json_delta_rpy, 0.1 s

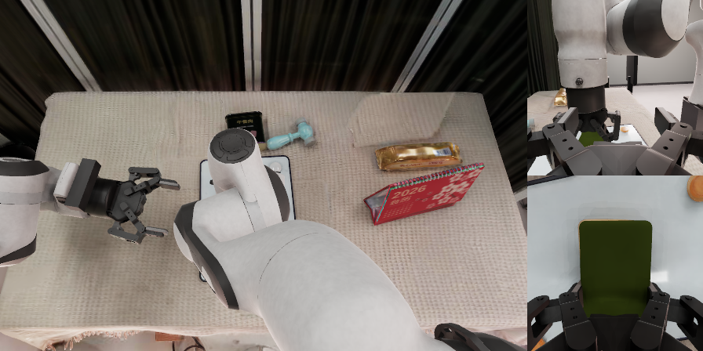R 505 114 25, -2 -2 -100, -100 -2 2, 59. L 449 239 168, -1 -100 0, -100 1 0, 85. Camera 260 47 847, 39 4 -92, 15 -99 3

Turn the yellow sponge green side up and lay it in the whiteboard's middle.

{"right": {"grip": 0.23}, "left": {"grip": 1.00}}
